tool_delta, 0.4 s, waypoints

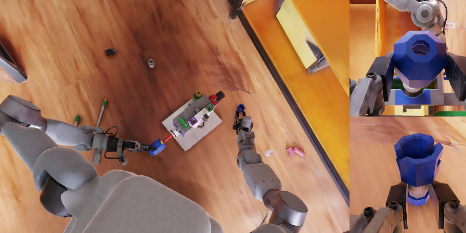R 315 1403 335, 1 50 87, 100 -1 -1, 21. L -82 1206 125, 99 2 -12, -2 100 0, 46. Camera 1427, 0 98 21, 100 0 0

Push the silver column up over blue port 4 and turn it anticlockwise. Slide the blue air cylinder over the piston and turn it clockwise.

R500500500500500500479 L471499528500500500454
